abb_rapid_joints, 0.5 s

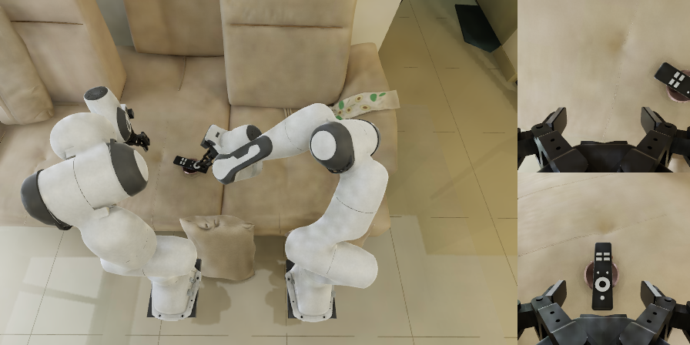R joints -21 36 59 -138 -1 191 -93, 454 175 148, 21 65 -73, 95 -31 0, 85. L joints -1 -1 25 -139 1 138 -34, 442 441 183, 0 0 -100, 20 -98 0, 85. Camera -184 -37 1194, 47 -1 -88, 0 -100 2
T_ROB_R: MoveAbsJ [-20.9,36.4,58.6,-138.2,-0.7,190.5,-93.0], vmax, fine, tool0;
T_ROB_R: g_MoveTo 84.6;
T_ROB_L: MoveAbsJ [-1.3,-1.4,24.6,-139.4,1.1,138.2,-34.4], vmax, fine, tool0;
T_ROB_L: g_MoveTo 84.8;

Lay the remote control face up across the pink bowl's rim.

T_ROB_R: MoveAbsJ [-20.7,36.3,58.7,-138.0,-1.9,190.5,-91.5], vmax, fine, tool0;
T_ROB_L: g_MoveTo 85.0;
